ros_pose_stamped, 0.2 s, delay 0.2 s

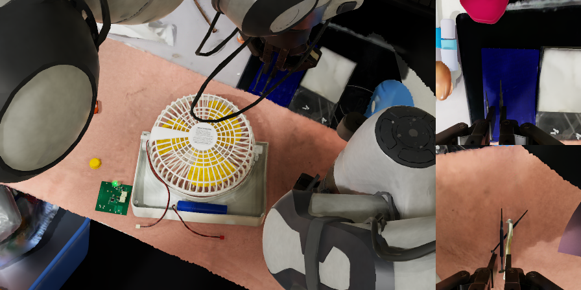R 402 -76 18, 0 0 -100, -22 -98 0, 14. L 613 75 20, -6 1 -100, -14 -99 -1, 10. Camera 153 48 867, 34 8 -94, 32 -95 4
right_pose: {position: {x: 0.4016, y: -0.0757, z: 0.0184}, orientation: {x: 0.994, y: -0.111, z: 0.000, w: 0.001}}
right_gripper: {position: 0.0141}
left_pose: {position: {x: 0.6135, y: 0.0752, z: 0.0197}, orientation: {x: -0.997, y: 0.068, z: 0.028, w: 0.005}}
left_gripper: {position: 0.0102}

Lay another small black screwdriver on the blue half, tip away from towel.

right_pose: {position: {x: 0.4010, y: -0.0759, z: 0.0182}, orientation: {x: 0.994, y: -0.112, z: -0.001, w: 0.002}}
right_gripper: {position: 0.0000}
left_pose: {position: {x: 0.6132, y: 0.0740, z: 0.0293}, orientation: {x: -0.997, y: 0.069, z: 0.029, w: 0.005}}
left_gripper: {position: 0.0099}
